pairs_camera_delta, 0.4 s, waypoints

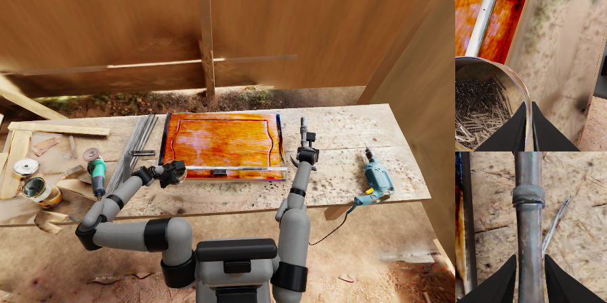R 400 8 1336, 9 -9 99, 99 13 -8, 29. L -242 139 1221, 44 36 82, 31 80 -51, 6. Camera 1234, -1 -52 -85

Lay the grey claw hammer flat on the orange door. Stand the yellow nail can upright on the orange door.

R: position x=-32 y=-5 z=+7 rotation rx=-0.5 ry=-1.2 rz=-1.4 grip=-29 | L: position x=+47 y=-22 z=+12 rotation rx=+0.6 ry=+0.8 rz=+1.8 grip=-6
